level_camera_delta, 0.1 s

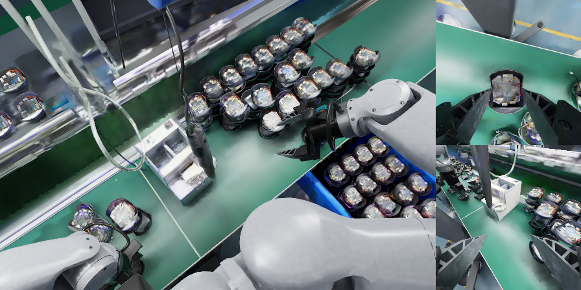R 154 636 296, -73 68 7, 12 2 99, 78. L -245 807 -1, 4 100 -3, -63 0 -78, 53. Camera 841, -1 92 40, 100 1 0

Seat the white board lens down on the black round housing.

R511500526496517491501 L501504500500500500521
